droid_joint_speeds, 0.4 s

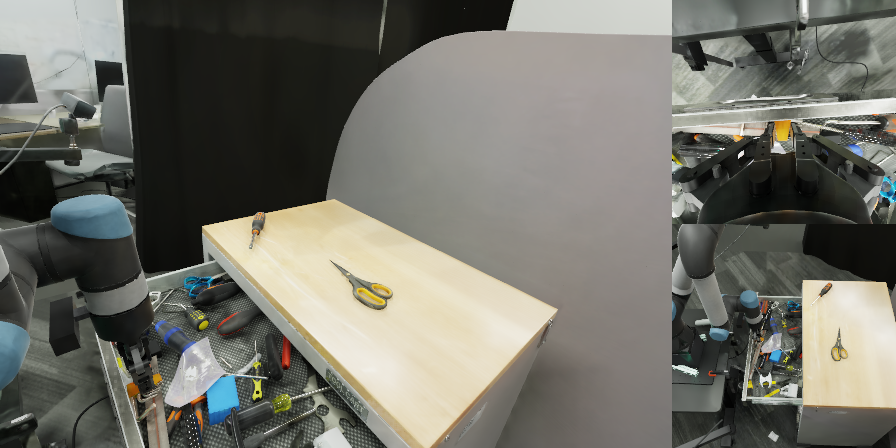R joints -185 -58 147 -183 -91 178, 359 99 -83, 7 -3 -100, 4 100 -2, 23. Camera 318 -375 390, 61 68 -41, 77 -64 9

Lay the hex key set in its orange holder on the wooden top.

[0.12, -0.15, -0.09, 0.25, -0.01, 0.12, 1.00]
